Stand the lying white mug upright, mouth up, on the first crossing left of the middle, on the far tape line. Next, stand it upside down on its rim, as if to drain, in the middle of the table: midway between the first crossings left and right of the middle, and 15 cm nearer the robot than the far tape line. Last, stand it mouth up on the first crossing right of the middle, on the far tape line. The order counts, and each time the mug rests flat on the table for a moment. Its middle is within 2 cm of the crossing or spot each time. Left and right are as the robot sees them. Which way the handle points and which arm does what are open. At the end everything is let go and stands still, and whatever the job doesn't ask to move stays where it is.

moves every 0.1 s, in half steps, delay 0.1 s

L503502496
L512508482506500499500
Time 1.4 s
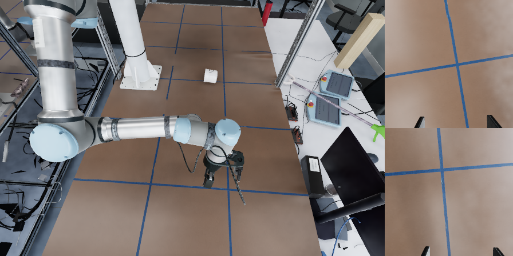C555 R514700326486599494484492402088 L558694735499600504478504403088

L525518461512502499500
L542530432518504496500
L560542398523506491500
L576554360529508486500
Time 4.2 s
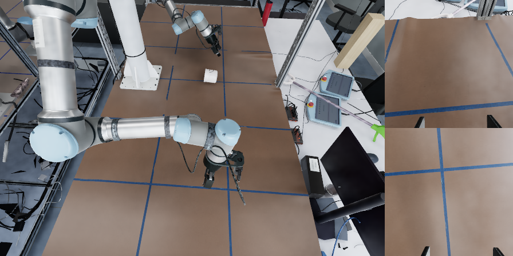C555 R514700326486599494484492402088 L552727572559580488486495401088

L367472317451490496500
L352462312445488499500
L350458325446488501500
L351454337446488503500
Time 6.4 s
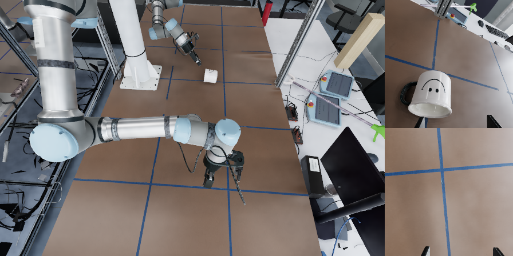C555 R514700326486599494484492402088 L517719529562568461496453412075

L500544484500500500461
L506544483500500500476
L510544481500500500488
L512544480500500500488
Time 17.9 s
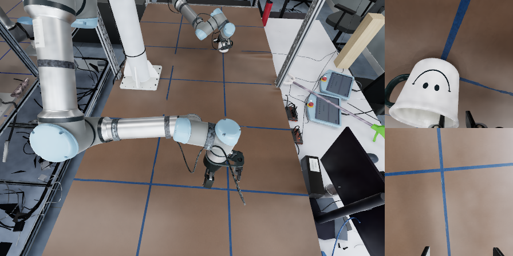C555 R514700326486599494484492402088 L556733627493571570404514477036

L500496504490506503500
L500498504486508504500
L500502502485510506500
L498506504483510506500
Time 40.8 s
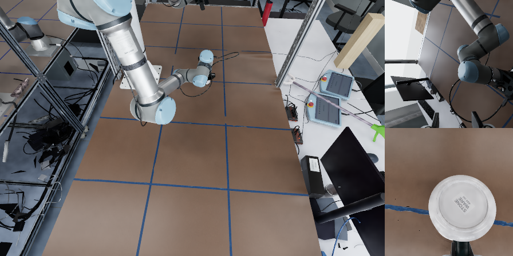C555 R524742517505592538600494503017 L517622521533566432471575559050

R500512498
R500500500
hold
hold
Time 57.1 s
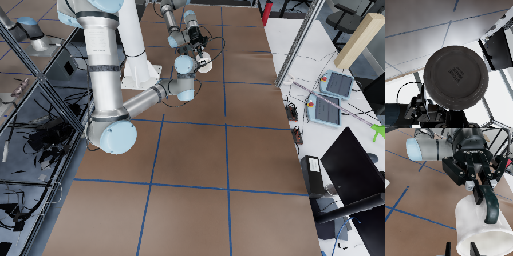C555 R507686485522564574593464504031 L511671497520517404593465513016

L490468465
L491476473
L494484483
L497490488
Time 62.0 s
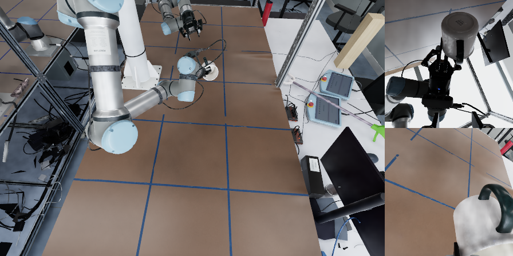C555 R522701475536575556587451511010 L503653506520517404593465514050

R607626368418494470490
R598622349408488473490
R588614332403484478490
R584610310391478483490
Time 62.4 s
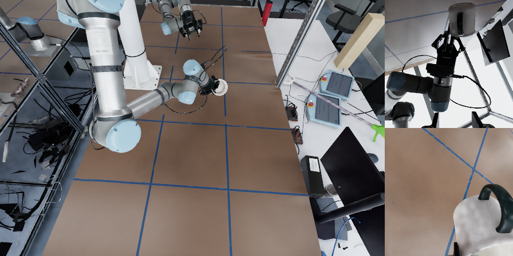C555 R536717457546585526579448533010 L503653506520516403593465514050

R574600298384474488490
R560582301387472496490
R546562317395474501490
R532542347412476505490
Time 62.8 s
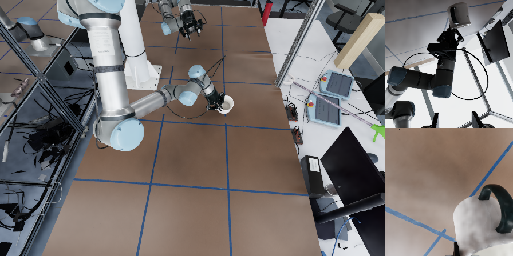C555 R545729433550586489571466561010 L503653506520516403593465514050

R520526387434482506490
R511514428456488505490
R507508459474494503490
R504504479486496502490
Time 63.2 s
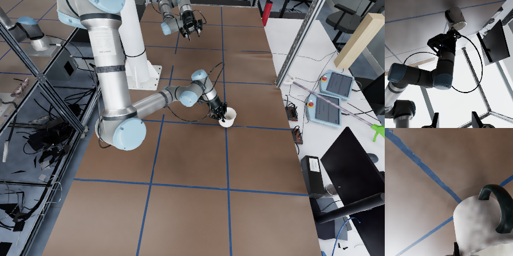C555 R548732420549582471567485573010 L503653506520516403593465514050

R501504492494498501490
hold
hold
hold
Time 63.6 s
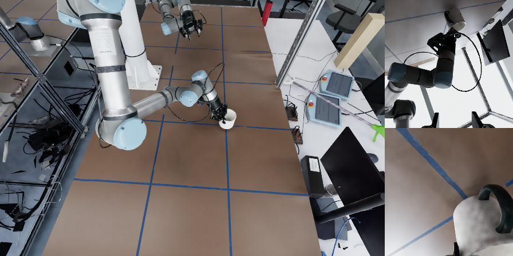C555 R548732419549581469567488574010 L503653506520516403593465514050

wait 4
R500500500
R500502500
R500504500
R500506500
R500508500
R502508500
R502508500
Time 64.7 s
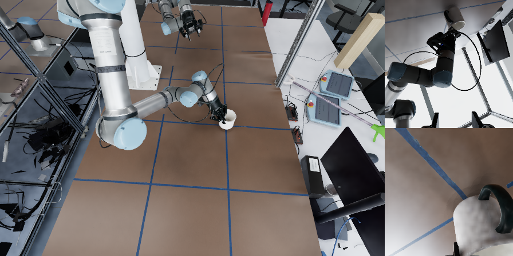C555 R548733419549581469567488574010 L503653506520516403593465514050

R502508500
R500508500
R500506500
R500506500
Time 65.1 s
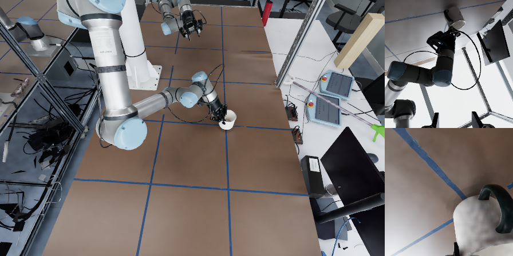C555 R548734419549581469567488574010 L503653506520517403593465514050

R500506500
R500506500
R500508500
R500508500
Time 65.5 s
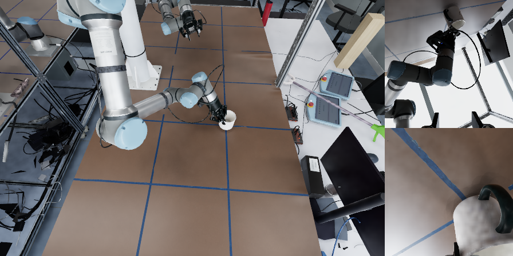C555 R548735419549581469567488574010 L503653506520517404593465514050

R500508500
R500508500
R500506498
R500506498
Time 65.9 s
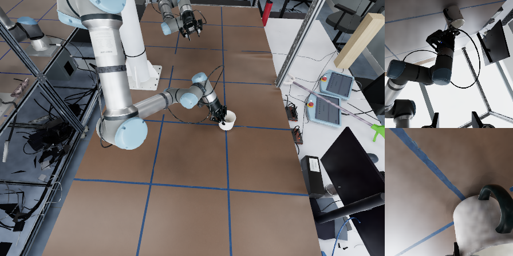C555 R548736419549581469567487574010 L503653506520517403593465514050

R500508498
R500510498
R500500500
hold
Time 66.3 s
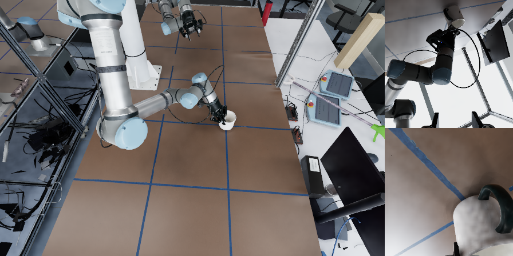C555 R548736419550581469566487574010 L503653506520517403593465514050

hold
hold
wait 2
R500500500500500500532
R498498500500500500532
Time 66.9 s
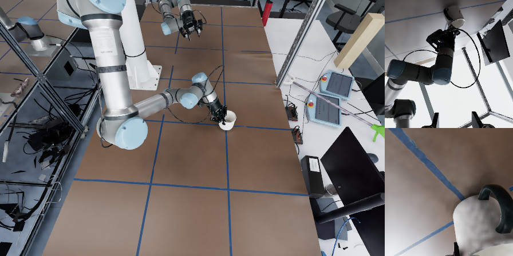C555 R548736419550581469567487574010 L503653506520517403593465514050

R498498500500500500532
R498496500500500500532
R496496502500500500526
R496496500500500500511
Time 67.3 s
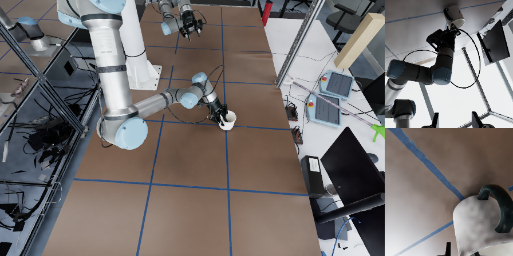C555 R548736420550581469566487574042 L503653506520517403593465514050

R487480506
R477464511
R458436523500500500540
R445412531500500500540
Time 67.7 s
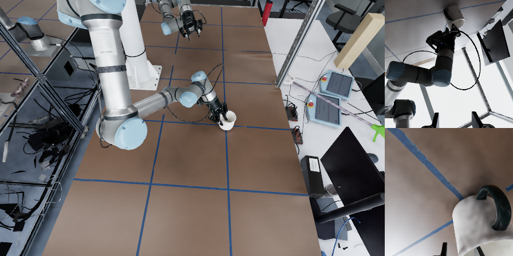C555 R547733421550581469566487574042 L503653506520517403593465514050

R434396538500500500540
R426384541500500500540
R432392538500500500536
R440404534500500500521
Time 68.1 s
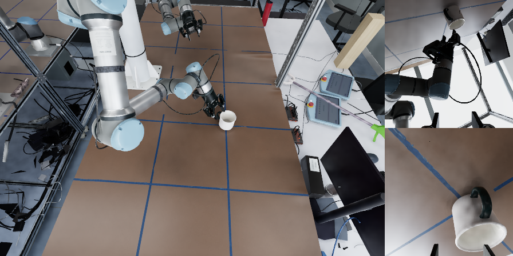C555 R539720426550581470566487574081 L503653506520517403593465514050

R457432523500500500507
R471456514500500500505
R485476506
R492488501
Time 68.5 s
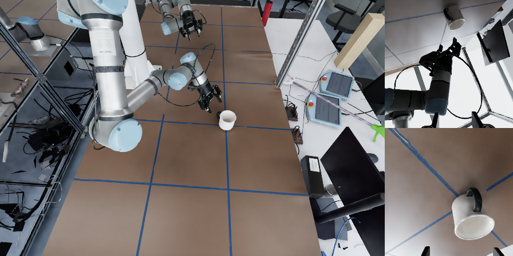C555 R534712429550581470566487574087 L503653506520517403593465514050

R496494498
hold
hold
hold
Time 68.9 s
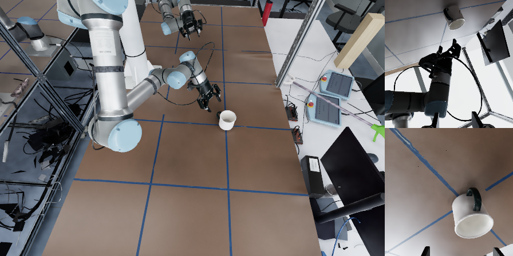C555 R533711429550581470566487574087 L503653506520517403593465514050

hold
hold
hold
hold
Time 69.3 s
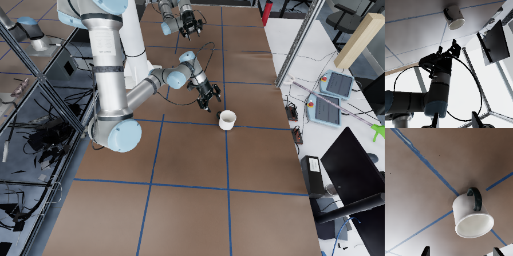C555 R533711428550581470566487574087 L503653506520517403593465514050

hold
hold
hold
hold
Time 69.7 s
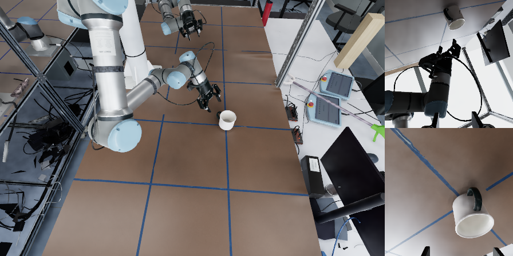C555 R533711428550581470566487574087 L503653506520517403593465514050

hold
hold
hold
hold
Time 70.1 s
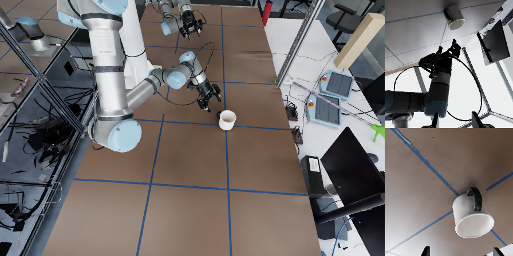C555 R533712428550581470566487574087 L503653506520517403593465514050

done
